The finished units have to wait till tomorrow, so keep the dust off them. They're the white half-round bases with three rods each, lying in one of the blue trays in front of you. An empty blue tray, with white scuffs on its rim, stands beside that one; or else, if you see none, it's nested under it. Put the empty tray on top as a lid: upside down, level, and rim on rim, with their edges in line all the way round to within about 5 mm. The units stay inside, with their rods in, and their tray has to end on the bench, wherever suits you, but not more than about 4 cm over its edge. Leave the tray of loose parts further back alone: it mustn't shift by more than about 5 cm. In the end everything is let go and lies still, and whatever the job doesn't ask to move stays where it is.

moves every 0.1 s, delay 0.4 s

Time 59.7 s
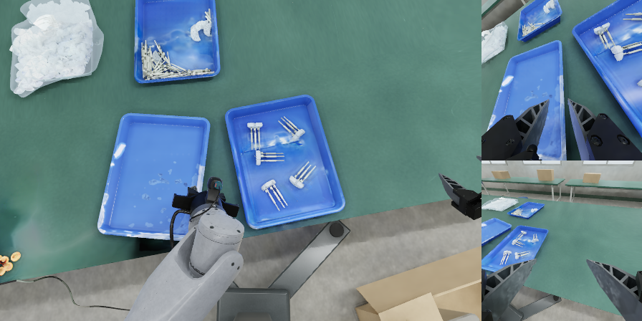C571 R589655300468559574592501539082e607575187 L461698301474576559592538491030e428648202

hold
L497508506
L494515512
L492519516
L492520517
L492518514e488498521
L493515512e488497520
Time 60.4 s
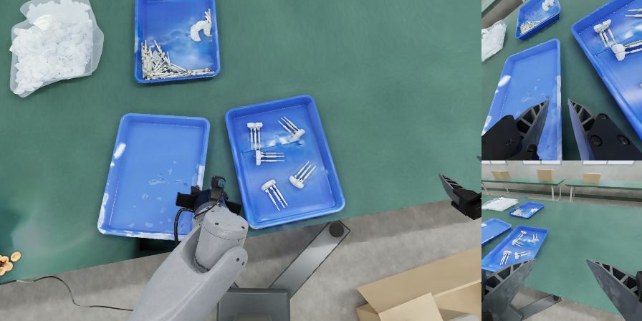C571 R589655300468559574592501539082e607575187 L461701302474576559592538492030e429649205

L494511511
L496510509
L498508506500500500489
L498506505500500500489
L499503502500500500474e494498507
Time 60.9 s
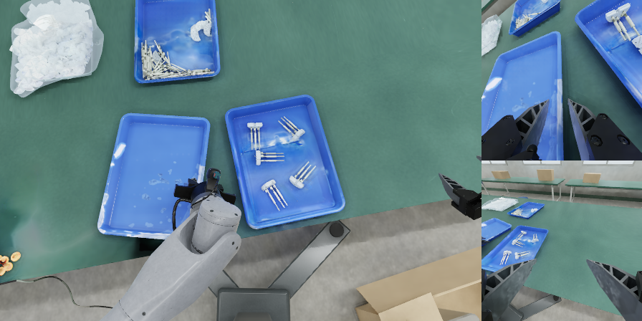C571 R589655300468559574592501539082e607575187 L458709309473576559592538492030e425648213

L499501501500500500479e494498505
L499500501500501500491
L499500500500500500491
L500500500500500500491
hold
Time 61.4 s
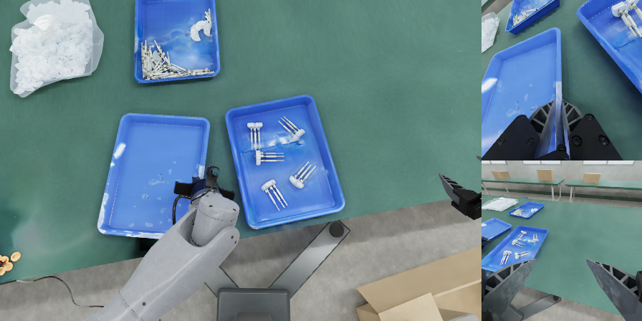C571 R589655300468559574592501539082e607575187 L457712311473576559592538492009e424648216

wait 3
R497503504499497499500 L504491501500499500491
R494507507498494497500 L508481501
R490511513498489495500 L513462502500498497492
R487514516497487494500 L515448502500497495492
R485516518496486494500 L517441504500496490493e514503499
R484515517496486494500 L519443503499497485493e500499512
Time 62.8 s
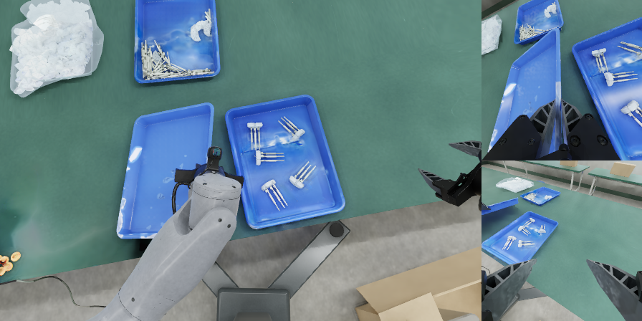C571 R581663308458568560579494561082e611579203 L466686312484582555598522496007e428649218

R485515518497486493500 L513452508502497477493e483492515
R484515518497486494500 L516458507502496475493
R485515518497486494500 L517462505501496474493
R484515517497486494500 L518469503500496474493e490498494
R484516517497486494500 L519473503501496474493e489498489
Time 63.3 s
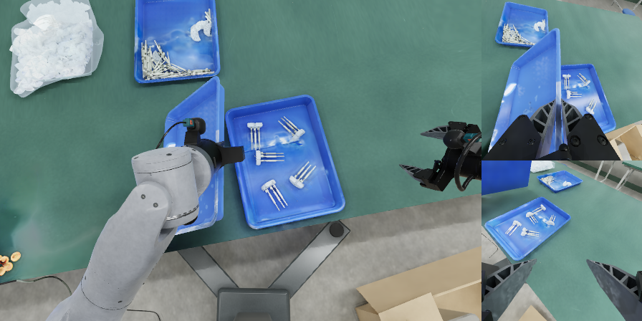C571 R575671315454577544560490579082e610583220 L476660314520581555597475502007e422646225

R484517516496485494500 L515482504502497475493
R484517516496485494500 L516487503501497474493
R483517516497486494500 L516495502500496474493
R483518515497486494500 L517499502500496474493
R484519513497486493500 L517506502500497474493
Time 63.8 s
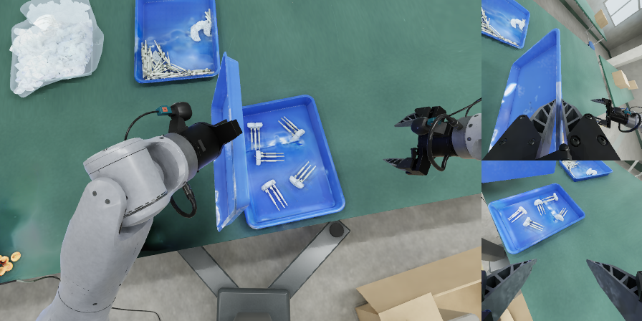C571 R568680322454584528537490592082e606587237 L487643317551561560574433505007e419646222

R484520512496486493500 L516511502501497474493
R483521510496485494500 L516518502501497473493
R483521511497485494500 L517523502501497473493
R484523508496486493500 L516534501500497476493
R484523506496486493500 L514542501500498479493
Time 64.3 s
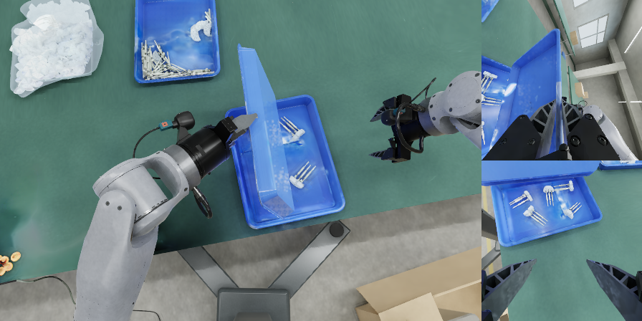C571 R561688328459590512512492599082e595591254 L496640320570528566534406503007e427649208

R486520503497488495500 L511539501500498484493
R489517501497491496500 L509532502500499488493
R494510500498495497500 L506514501501500493493
R496504500 L503504501
L501497501
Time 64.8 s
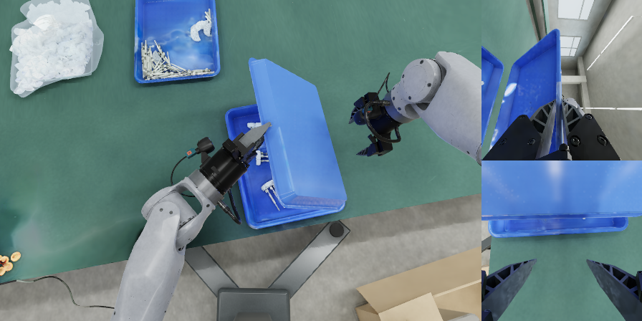C571 R554699332468595498487498599082e579597267 L503654321571492570491400498007e435649202

L501497500
L501497500
L501497500
L501497500
L501498500
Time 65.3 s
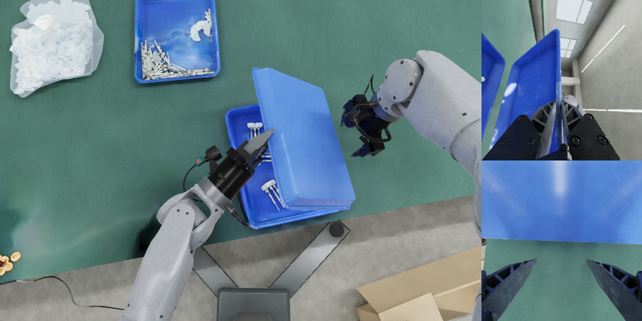C571 R552702332472596494480500598082e573600270 L504660321570486570483401497007e437650204

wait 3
L500504500500499502493
L501508500501498504493
L501511499500499503493
L501513498
L500512499
L500510500
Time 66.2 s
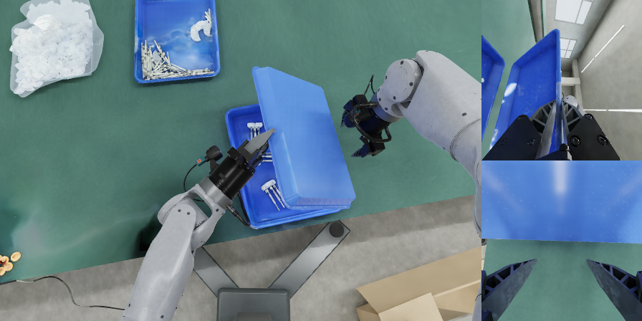C571 R552702332472596494480501598082e573600270 L505660322570486571485401496007e437650205

L500504500499499500514
L499501499
R499502500 L496501498499499502507
R498504499 L493506499498499504500
R496506499 L488512498498500506504
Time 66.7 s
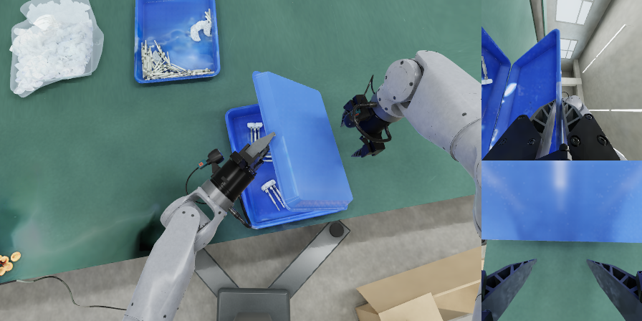C571 R552702332472596494480501598082e573600270 L505664321569488571486401496008e437650205

R495506499 L484516497498500508500
R495506499 L481523497498500511508
R495506499 L480526496498500512505
R495506499 L480530496497500514510
R495506499 L481532496497500515508
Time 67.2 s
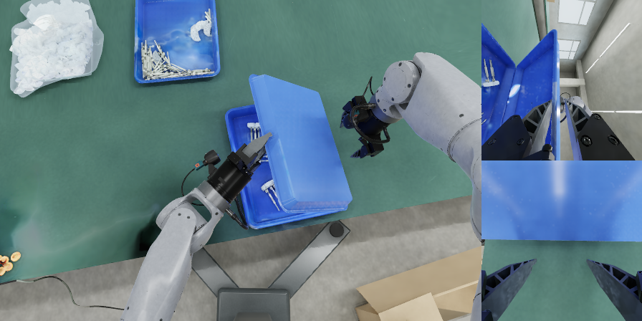C571 R552703332472596494480501598082e572601271 L502666321569493572492400498021e435650203

R495506499 L482532497497499514511
R495506499 L483533497497499514508
R494506499 L485533497497500513507
R494506499 L487533497497500511500
R495506499 L490530497498500506500e501500502
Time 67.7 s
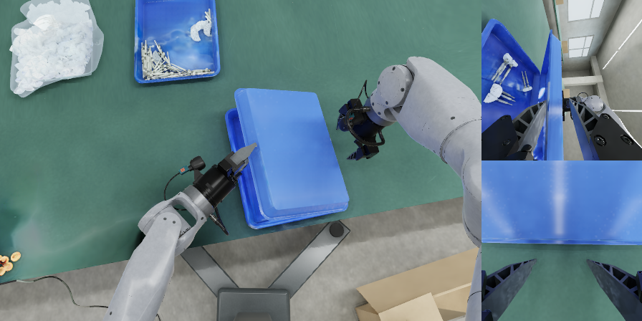C571 R550706332472596494480501598082e571603271 L494679319569512572514401502036e429649202

R495506499 L491527498e503501504
R494504499 L492524498
R494501499 L493521499
R493500499 L491515499
R493500499 L487510498
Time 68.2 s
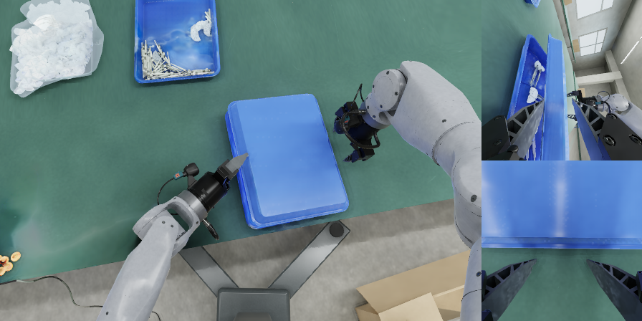C571 R548709331472596494480501598082e569605271 L488692318566525571530405505044e426648202

R493499499 L482506497
R493499499 L480505496
R492499500 L479503495
R491499499 L479500495
R490499499 L480498495
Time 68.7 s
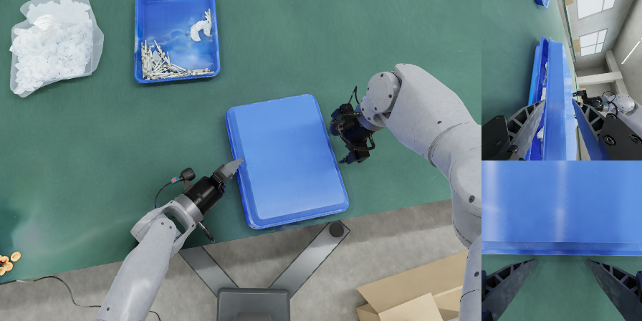C571 R546710330472596494480501598082e568605271 L484698317566525571530405506044e426648203

R489499499 L482497495
R491500499 L486498496
R491500499 L489499497
R492499499 L494501497
R493499499 L496503498
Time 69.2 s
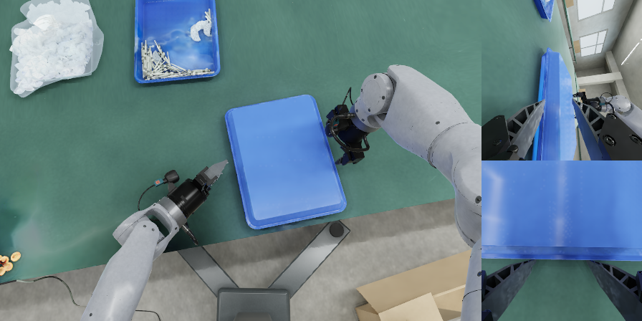C571 R543709330473596494481501598082e569604271 L476697316566525571530405506044e421647201

R494499499 L497504498
R495499500 L497504498
R495499500 L498504498
R496500500 L498504498
R497500500 L498503498
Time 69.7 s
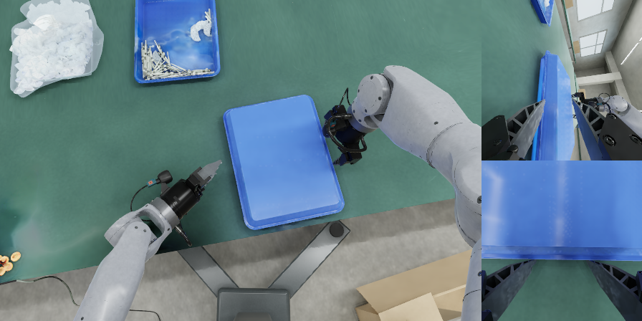C571 R542710330473596494481501598082e569604271 L473695315566525571530405505044e419646200

R498500500 L498502499
hold
hold
hold
hold
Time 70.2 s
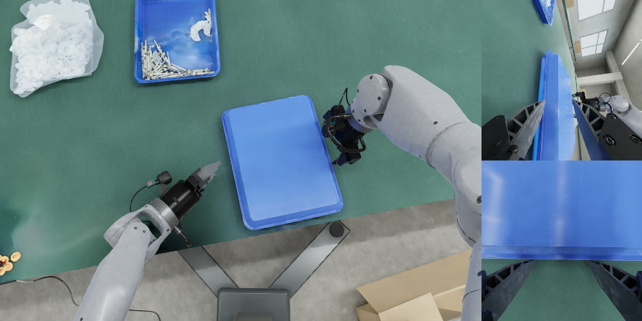C571 R541709330472596494480501598082e569604271 L472696315565525571530405506044e419646200

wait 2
R508494500 L491494497
R517487501 L482488495
R524469498 L478471490501500501538
R527455495 L479457486501500501538
R523447492 L486447483501500500524
R518446490 L491446482501500500506
R511466494 L497467489
R509487500 L499489496
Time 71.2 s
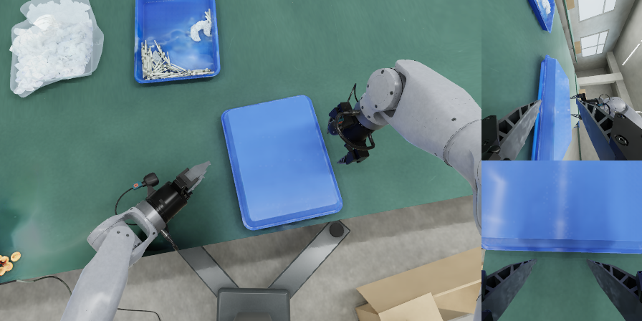C571 R544702328471595493479501598082e575599270 L465688311565526571530405507067e415643194

R506499500
R506501500
R506500500
R505500500
R504500500
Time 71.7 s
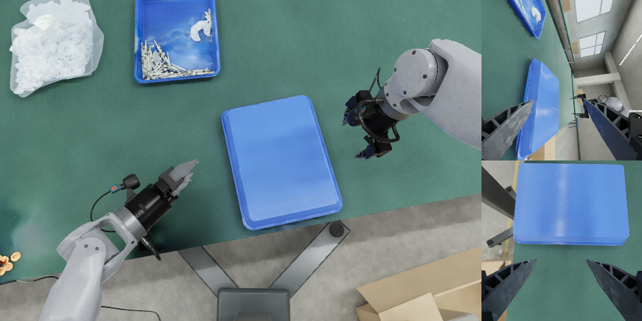C571 R549685325471595494480500598082e586588264 L462673306565526571531405506081e411638185

R502500500
hold
hold
hold
hold
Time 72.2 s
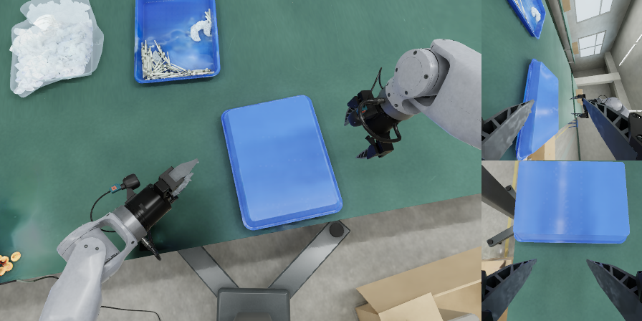C571 R550686325472596494480501598082e587588264 L462672306565526571530405506081e411638185

hold
hold
hold
hold
hold
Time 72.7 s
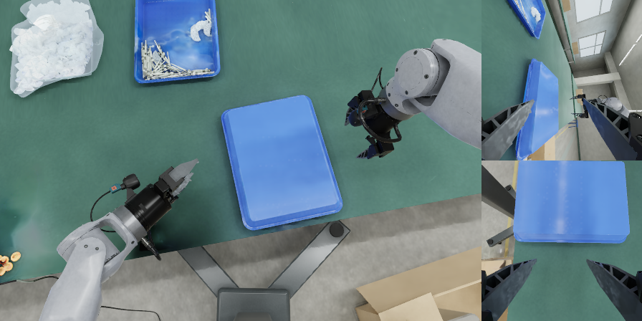C571 R550685325472596494480501598082e587587264 L462672306565526571530405506081e411638185

hold
hold
hold
hold
hold
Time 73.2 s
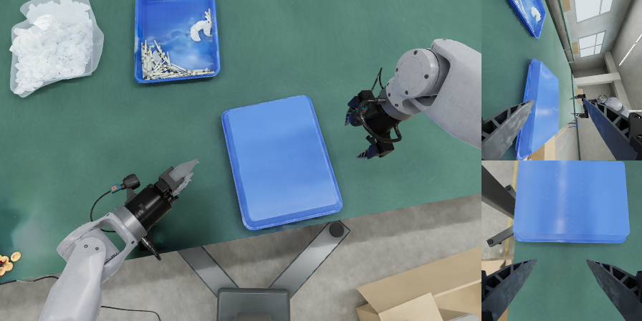C571 R550685325472596494480501598082e587587264 L462672306565526571531405506081e411638185

done
